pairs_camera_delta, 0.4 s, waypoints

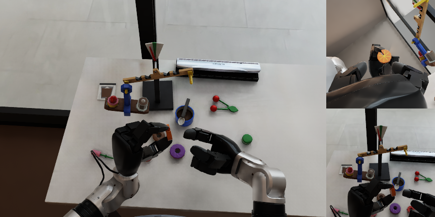R 60 74 625, -87 -31 -39, -22 -46 86, 47, tips -15 49 127, -16 104 124, -48 37 56. L 5 54 609, 93 -35 15, -13 -68 -72, 33, tips 23 65 122, 26 105 128, 51 42 48. Camera 709, -1 -50 -86

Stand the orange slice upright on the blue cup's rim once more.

R: position x=-11 y=-2 z=+8 rotation rx=-0.2 ry=-2.0 rz=-0.6 grip=+9 thumb thumb_x=+0 thumb_y=-1 thumb_z=+0 index index_x=+0 index_y=+1 index_z=+0 | L: position x=-1 y=+3 z=+1 rotation rx=-0.6 ry=+0.1 rz=+0.2 grip=-33 index index_x=+0 index_y=+0 index_z=+0 middle middle_x=+0 middle_y=+0 middle_z=+0
